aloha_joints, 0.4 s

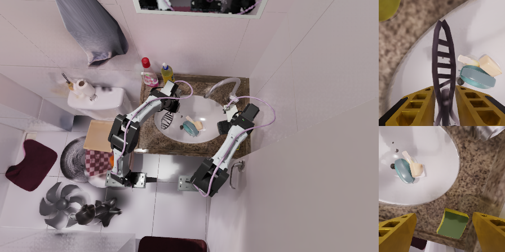R joints -32 89 72 -61 -14 -48, 289 -324 292, 30 10 -95, 30 -95 0, 73. L joints -27 123 90 -42 5 -8, 409 -30 184, 19 -19 -96, -34 -93 12, 25. Camera 15 -142 1248, 26 1 -97, 6 -100 0
[-0.464, 2.146, 1.578, -0.739, 0.084, -0.136, 0.26, -0.559, 1.561, 1.255, -1.060, -0.244, -0.837, 0.77]

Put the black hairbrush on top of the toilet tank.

[-0.457, 2.092, 1.550, -0.769, 0.090, -0.158, 0.00, -0.559, 1.561, 1.255, -1.060, -0.244, -0.837, 0.76]
